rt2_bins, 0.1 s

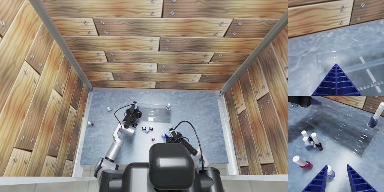R 328 -98 112, 69 44 -57, 54 -84 1, 41. L 546 126 86, 81 -27 -51, -32 -95 0, 0. Camera 34 55 1302, 45 1 -89, -1 -100 -2

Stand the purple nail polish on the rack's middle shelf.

0 125 129 127 128 129 128 152 128 128 128 128 128 128 255
